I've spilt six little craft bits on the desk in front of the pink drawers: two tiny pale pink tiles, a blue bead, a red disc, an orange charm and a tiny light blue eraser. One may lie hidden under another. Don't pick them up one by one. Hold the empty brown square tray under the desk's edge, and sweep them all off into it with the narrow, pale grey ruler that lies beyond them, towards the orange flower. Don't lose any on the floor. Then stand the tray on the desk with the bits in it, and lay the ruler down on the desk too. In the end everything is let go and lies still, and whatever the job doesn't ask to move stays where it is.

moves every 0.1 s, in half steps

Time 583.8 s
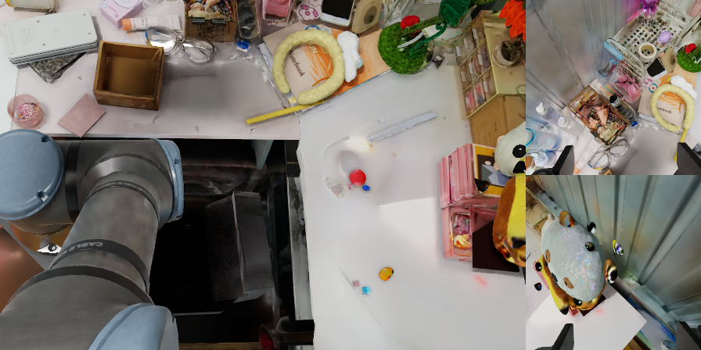C570 R632615258532588534574499433087 L497612382532588535573500432087

R478506507498502501500 L488520494496494501500
R458514515498504504500 L477538490491486505500
R418526528495508506500 L458566482485476507491
R385538538493510510500 L444588477479470509491
R359552553490514513494 L435604472475464510486
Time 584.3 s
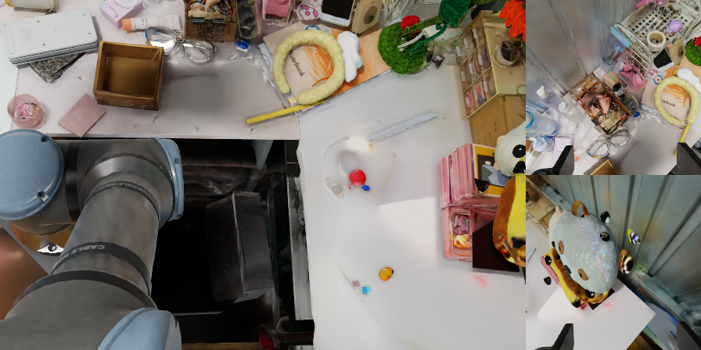C570 R624617261531590531572500431087 L493619381527590533579499438085

R344564563489516516494 L428612469473462511486
R345580577489518516492 L427616468473460511485
R349592589488520517490 L426618466473458511489
R367608603488520517492 L426618466473458511487
R386622614488520517495 L426620466471458512489
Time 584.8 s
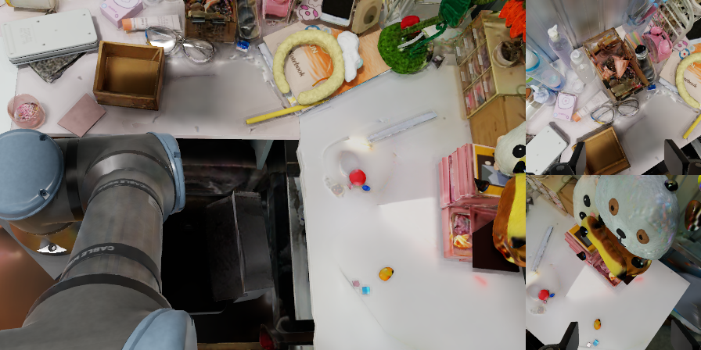C570 R602629274525594523565502424079 L482636376516596524590496456069

R411632624488520517493 L426620466471458512487
R432640631488518517495 L426618466471458512490
R454646637488518517494 L426618466471458512487
R471650639488518517494 L424620467473460511489
R482652640489518516493 L427620471475462510488
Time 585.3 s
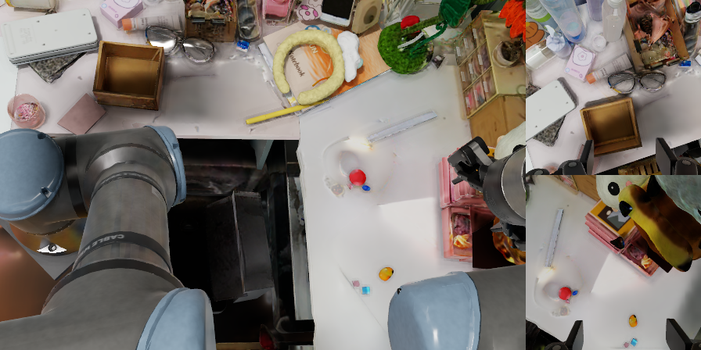C570 R591650294519597515557502418072 L471654371506599512597496477056

R489654640489518516494 L430622471477464510490
R492656640489518516493 L432624474479470509489
R493654642489516516494 L437624478483474508492
R494654643489516516493 L441626482486480505491
R494654643489516516494 L443626486491486505494
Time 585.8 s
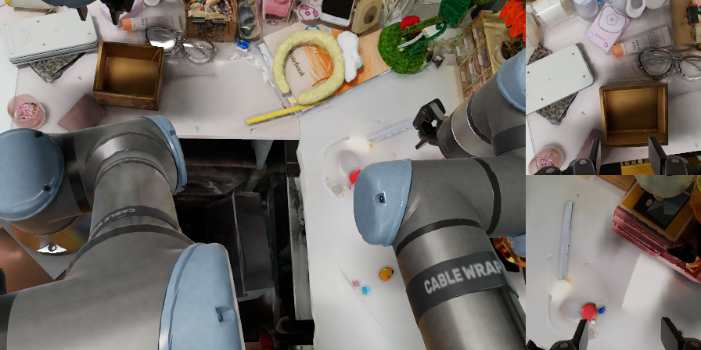C570 R590673315512599508550501413065 L461673368501600502600499492044

R494654643491518517493 L451612489492490503495
R494654643491518517494 L460598493496494501500
R492646637489518516494 L474570495
R493640632491516515495 L483544498
R494618610491514512500 L490524497
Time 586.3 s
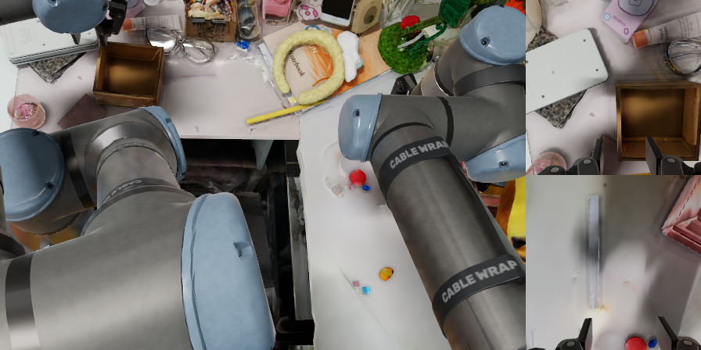C570 R589695335504600502542500409058 L455686366500600500600500496040

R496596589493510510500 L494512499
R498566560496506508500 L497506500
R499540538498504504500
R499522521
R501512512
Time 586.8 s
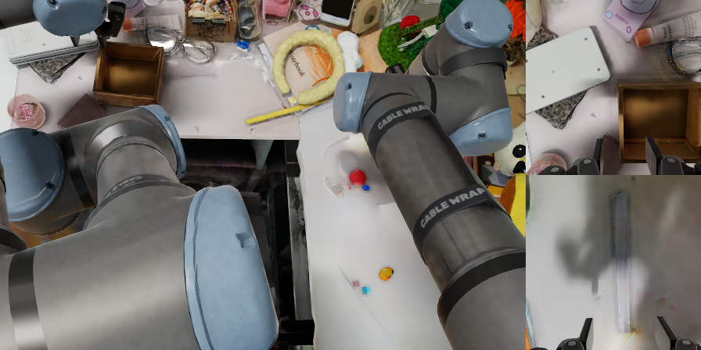C570 R588704344500600500539500408057 L455687366500600500600500496040

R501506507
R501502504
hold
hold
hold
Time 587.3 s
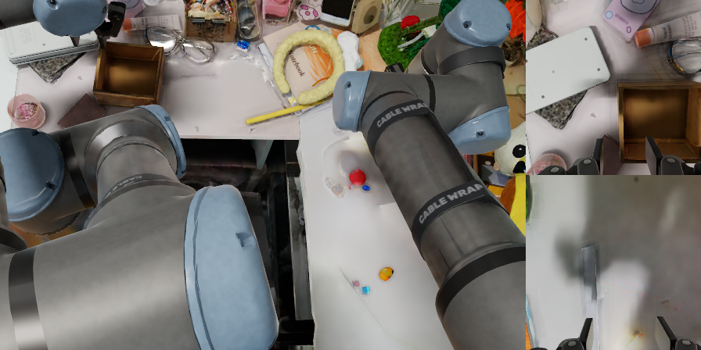C570 R588705345500600500538500408057 L455687366501600500600499496040

hold
hold
R481500502
R462500507
R433500511
R411500516
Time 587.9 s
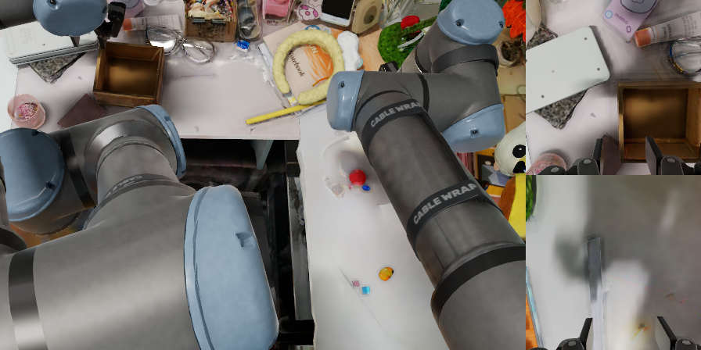C570 R585705346500600500538500408057 L455687366501600500600499496040

R411500516
R415500515500498500500
R440500511
R461500508
R478500504
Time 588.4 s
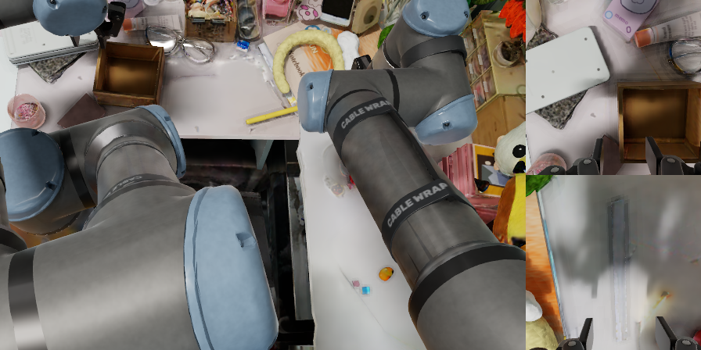C570 R574705348500600500539500408057 L455687366501600500600499496040

R488500501
R494500499
R497502500
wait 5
R491514495 L501518504
R483526491500498497500 L501536507500502500500
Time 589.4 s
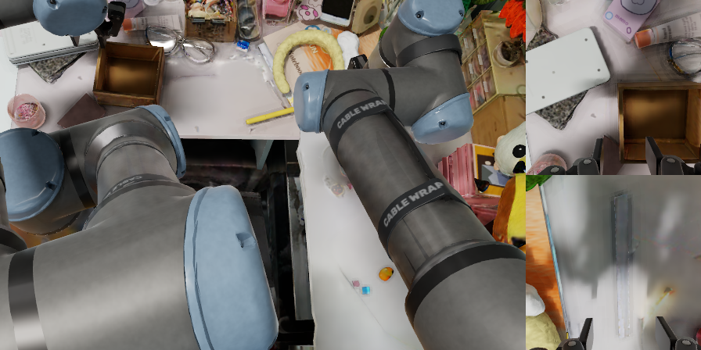C570 R573705348500600500539500408057 L455687367500600500600500496040

R480542487 L500568513500504500494
R480552487502496496500 L499594516498504501494
R485552491 L500610513498504501494
R491548495 L502618509
R495538496 L501604504
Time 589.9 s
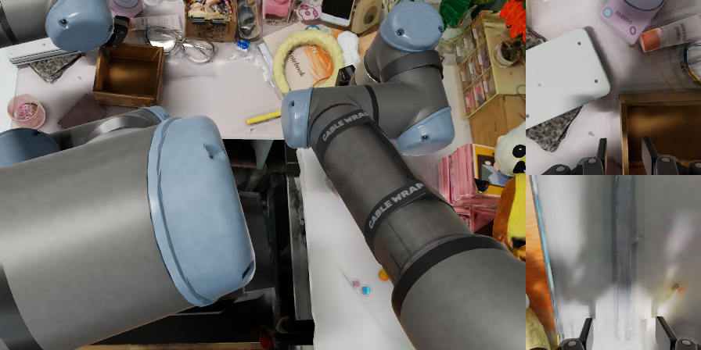C570 R570712346502600501540500409057 L455700369500600500600500494034

R498528497 L502590499
R499518498 L500564497
R500510497 L502542496
R502506499500500500460 L500524497500500500466
R502504499500500500460 L500514497500500500466
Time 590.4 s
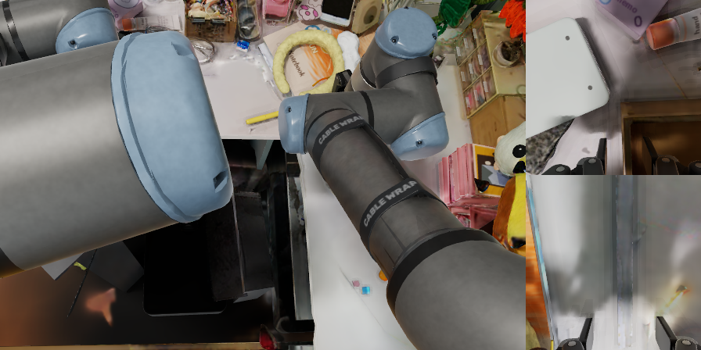C570 R570715346502600501541500409057 L455709369500600500600500494034

R502502499500500500460 L502508499500500500466
L502504499
R500500500500500500460 L502502499499500498475
R500500500500500500468 L502500499499500498489
R500500500500500500482 L502500499499500498494
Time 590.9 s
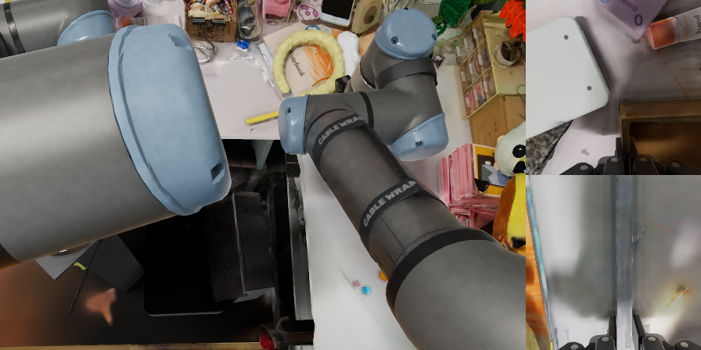C570 R570715346502600501541500409014 L455710369500600500600500494006

R500500500500500500483 L502500499500500500494
R500500500500500500488 L502500499500500500494
R500500500500500500488
R501476494500496500488 L505476496
R500452490500492500490 L509452495
R501450462500470500490 L555446480
R504456436500448500490 L595446469
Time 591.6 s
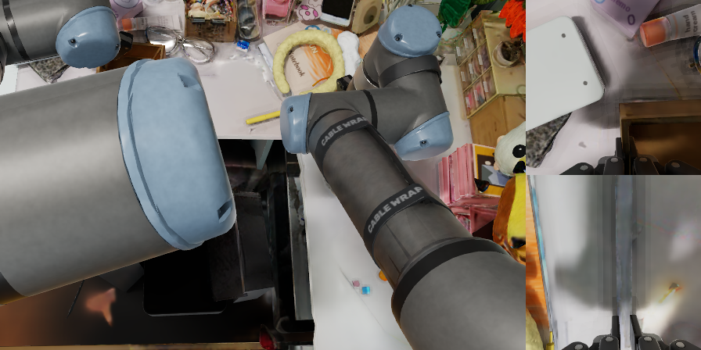C570 R570712344502600501545500411012 L457707368500600500600500494006

R503470412500428500490 L643460453
R503482396500414500490 L674474441
R504490384500408500490 L688484423
R507494375500404500490 L693488409
R517496358500408500490 L683492384500496500494
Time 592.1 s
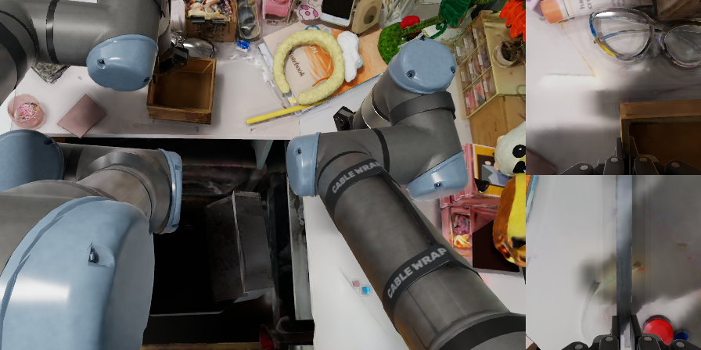C570 R571709329502600501578499437012 L482703359500600500600500494006

R524498345500412500490 L671494365
R536500333500424500490 L649494340500492500494
R544502327498436501490 L628496323502490499494
R551504324498448501490 L609496307502488499494
R556504323498458501490 L593496297500486500494
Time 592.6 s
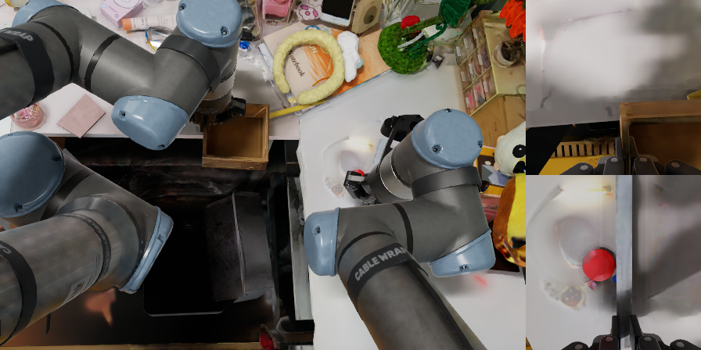C570 R577709304501600501596499471012 L504702335500600500600500498006

R557504322498462501490 L579512295500488500494
R560506322498466501490 L569528295500488500494
R560506322500466500490 L550566312500492500494
R560506322500468500490 L533600330500494500494
R560506325500468500490 L519628349
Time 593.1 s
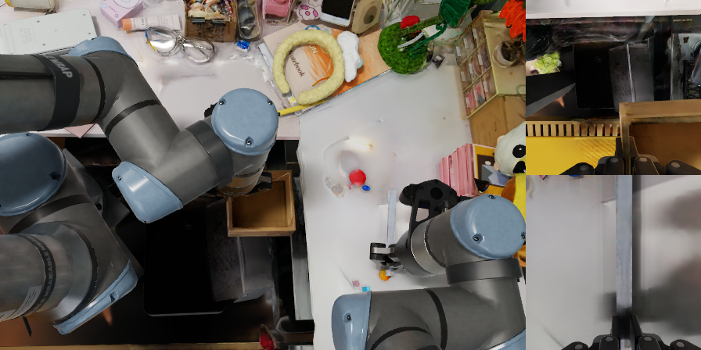C570 R586710277501600500599499489012 L514709306500600500600500503006

R558506326498468501490 L510646359
R549506351498472501490 L519634367
R540506375498476501490 L529618374
R528504415500484500490 L546580383
R517502447500490500490 L561550395
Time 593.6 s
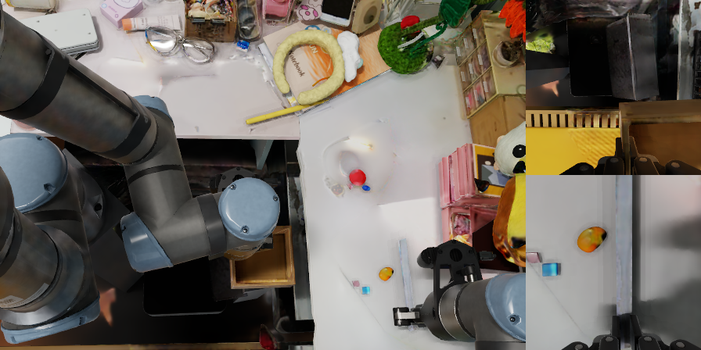C570 R593711257500600500600500503012 L518728287499600500600501504006

R508502471 L567524410
R505500486 L567510423
R502500493 L551502445
L533500464
L520498480
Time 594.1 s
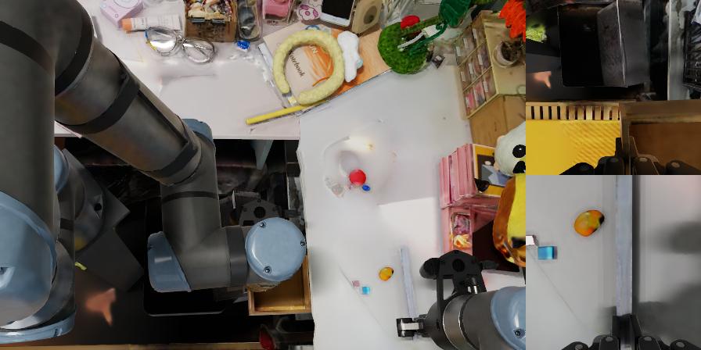C570 R594711254500600500600500505012 L526730277500600500600500504006

L510498490
L506498495
L505498496
L504498499
hold
